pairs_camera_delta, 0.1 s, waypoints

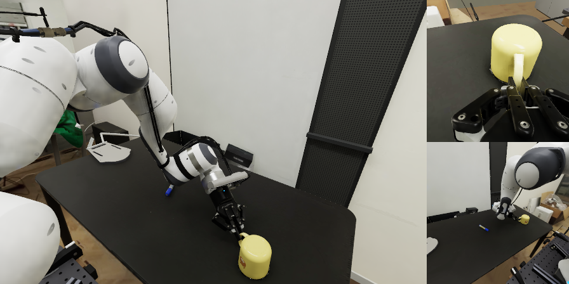R 86 302 675, 42 78 -46, -86 18 -48, 14. Camera 603, 3 -90 -43

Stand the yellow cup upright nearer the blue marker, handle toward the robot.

position x=+2 y=-33 z=-17 rotation rx=+10.3 ry=-2.0 rz=+4.7 grip=-14
